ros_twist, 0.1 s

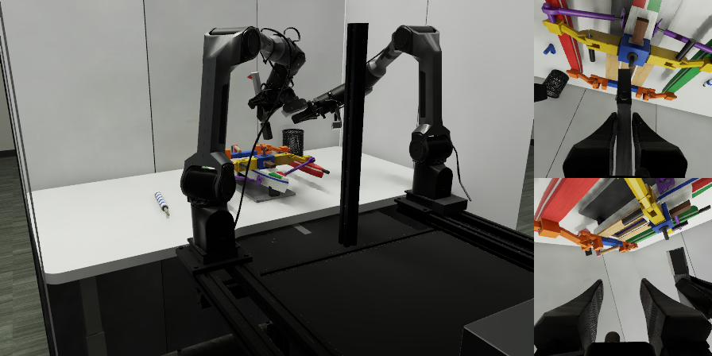R 385 -146 204, 39 80 -45, -81 54 26, 41. L 334 -5 234, 64 -1 -77, -18 97 -16, 15. Camera -816 626 453, 84 -46 -29, -49 -87 -1

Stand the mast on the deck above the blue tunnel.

right_twist: {linear: {x: -0.005, y: 0.003, z: 0.002}, angular: {x: 0.00, y: 0.00, z: 0.00}}
right_gripper: {position: 0.041}
left_twist: {linear: {x: 0.010, y: -0.004, z: -0.056}, angular: {x: 0.23, y: -0.12, z: -0.25}}
left_gripper: {position: 0.000}
